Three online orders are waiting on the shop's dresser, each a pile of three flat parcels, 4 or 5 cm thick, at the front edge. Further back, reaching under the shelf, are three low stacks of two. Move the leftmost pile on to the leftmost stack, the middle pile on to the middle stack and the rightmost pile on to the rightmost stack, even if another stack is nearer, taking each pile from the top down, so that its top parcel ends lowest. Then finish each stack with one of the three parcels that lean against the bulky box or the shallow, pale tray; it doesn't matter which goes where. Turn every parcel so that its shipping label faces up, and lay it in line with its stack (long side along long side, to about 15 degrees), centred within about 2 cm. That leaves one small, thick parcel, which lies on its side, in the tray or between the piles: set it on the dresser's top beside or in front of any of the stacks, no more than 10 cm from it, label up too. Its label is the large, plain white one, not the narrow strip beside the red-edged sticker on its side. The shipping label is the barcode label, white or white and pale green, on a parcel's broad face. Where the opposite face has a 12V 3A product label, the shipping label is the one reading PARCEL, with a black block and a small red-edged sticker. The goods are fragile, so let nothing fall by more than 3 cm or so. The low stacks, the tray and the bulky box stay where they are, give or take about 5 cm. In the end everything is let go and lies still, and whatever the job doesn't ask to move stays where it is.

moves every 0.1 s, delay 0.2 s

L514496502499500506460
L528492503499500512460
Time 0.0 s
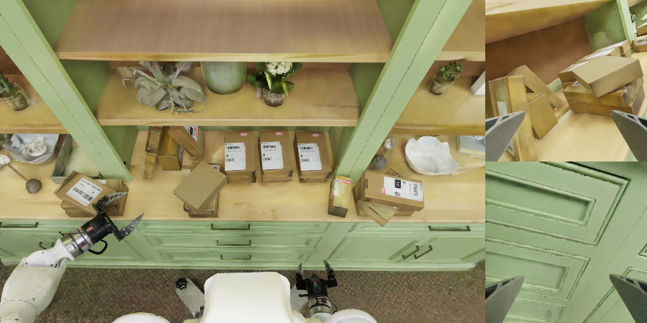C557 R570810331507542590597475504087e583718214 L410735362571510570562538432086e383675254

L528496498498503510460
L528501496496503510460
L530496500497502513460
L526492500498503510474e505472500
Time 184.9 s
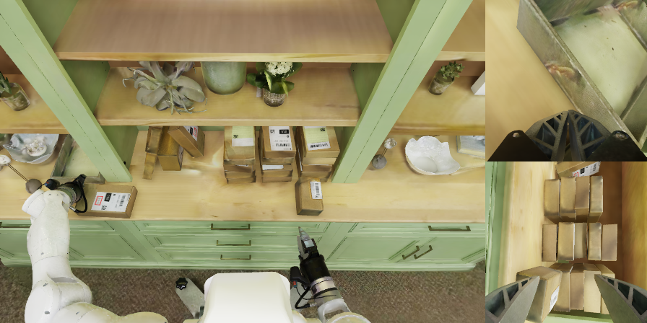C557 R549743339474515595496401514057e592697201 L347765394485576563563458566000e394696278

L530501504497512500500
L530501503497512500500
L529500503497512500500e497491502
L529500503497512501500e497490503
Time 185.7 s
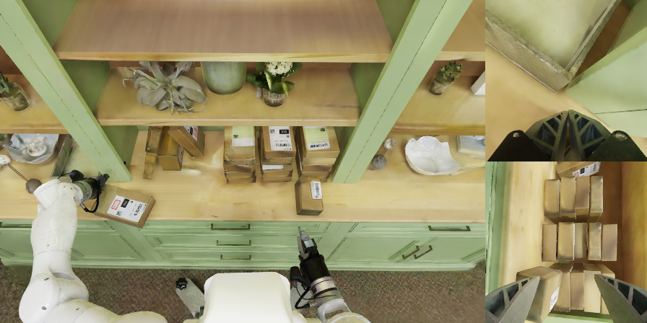C557 R549743339474515595496401514057e592697201 L368766395503581558581464547000e393693280

L517496503499507499500
L504492505e498490504
L498485502503495498500e491488491
L496479497504491497500
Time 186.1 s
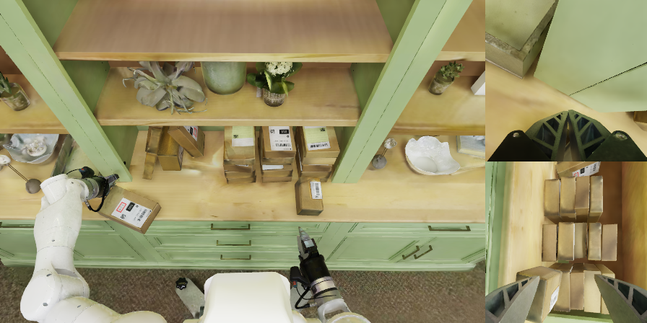C557 R549743339474515595496401514057e592697201 L375765396510582556585464538000e392691280

L500479491505489496500
L502477490507488495500
L505477485508487494500
L506478481508486494500
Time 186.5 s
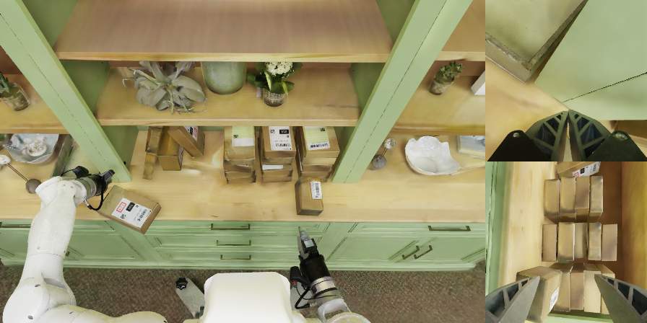C557 R549743339474515595496401514057e592697201 L375755395505576564575455548000e388685271

L511483476508486495500
L513486474508486495500
L519492469508487494500
L521496466508487495500
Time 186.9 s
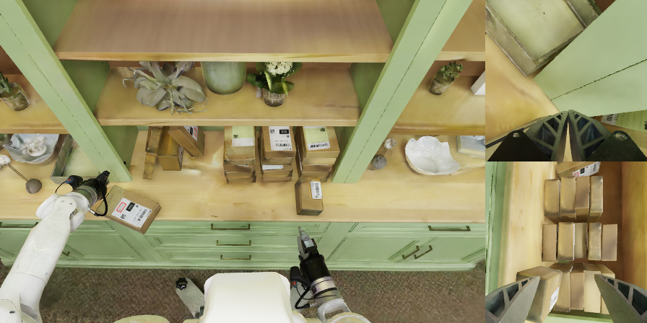C557 R549743339474515595496401514057e592697201 L378746389495566575558440556000e383671258

L524503464507489495500
L525505466507490495500
L519506474505493496500
L521506475506493496500
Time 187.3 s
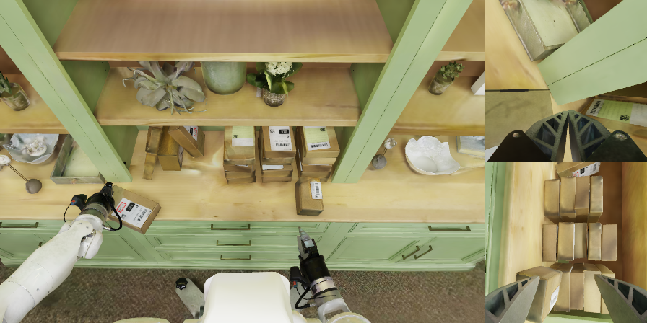C557 R549743339474515595496401514057e592697201 L385744376485555582542428556000e383655253

L520503473509491496500
L524507473506493495500
L522508474507492495500
L524506474510491495500e497524499
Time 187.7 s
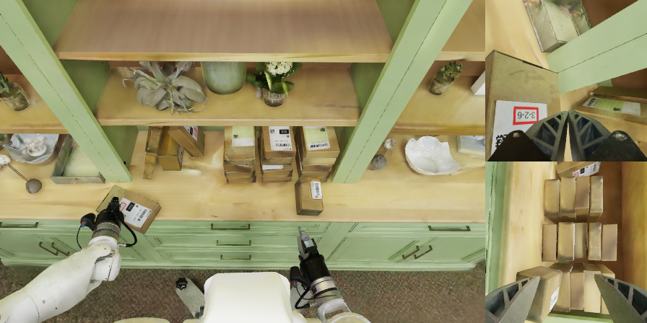C557 R549743339474515595496401514057e592697201 L392745366478548585532421553000e383655252

L524511476507493495500
L523511478508492495500
L522509477506495497500
L520507482505497496500e500525493
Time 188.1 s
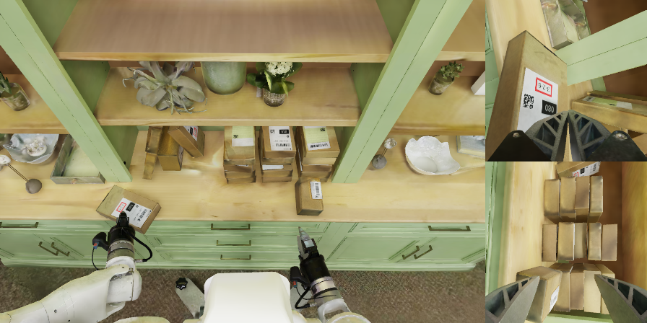C557 R549743339474515595496401514057e592697201 L398747357469538587522414546000e382662252

L513504493505498495500e501521491
L504500501507495497500e501522491
L504502500507497496500e502525490
L504502501507497497500e502524490
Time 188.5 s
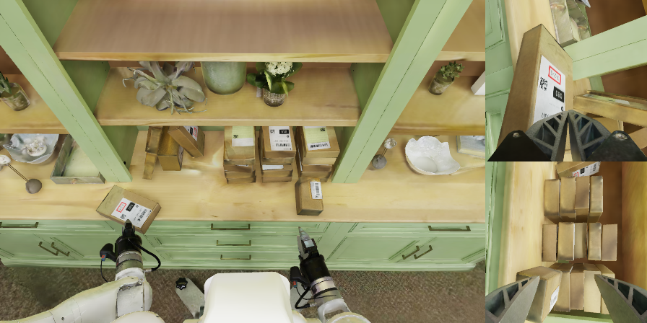C557 R549743339474515595496401514057e592697201 L403749352468536588518411543000e382668249

L506501501504496499500e507536468
L513507495507494498500e530580430
L520512490511491495500e544593428
L527518489512491493500e549585446
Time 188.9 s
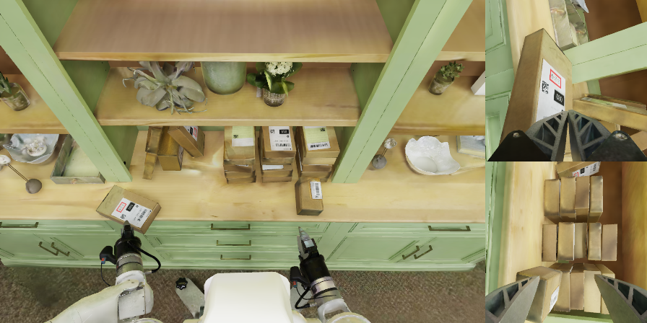C557 R549743339474515595496401514057e592697201 L401749350464531588518410539000e386679239

L522515493508493494500e538555470
L510511494505495496500
L504507495505496498500
L504509494504497499500
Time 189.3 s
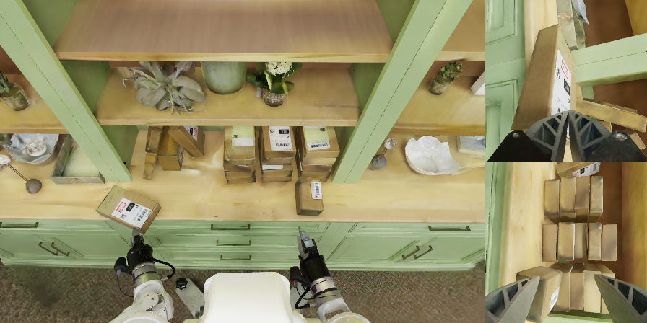C557 R549743339474515595496401514057e592697201 L408754347457523588509405529000e400702222

L504506496504497499500e529520481
L503506497503498499500e532519479
L499506494503496499500
L499506495503496499500
